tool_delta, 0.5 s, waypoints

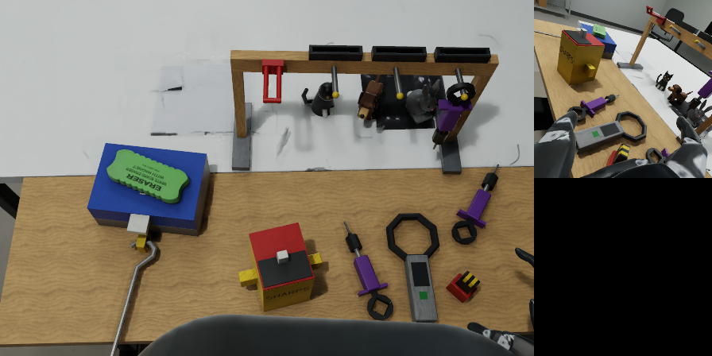R 294 718 199, -75 28 60, 49 -37 79, 97, tips 5 80 162, 3 191 169, 0 109 113, -18 110 112, -34 114 112. L -233 850 79, 14 75 65, 98 -2 -19, 22, tips 15 95 167, 16 141 173, 13 100 115, 31 105 113, 47 106 109. Camera 872, 0 89 45, 100 0 0

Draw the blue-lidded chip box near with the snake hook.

R500500500 L495502499499499500479t500500500i500500500
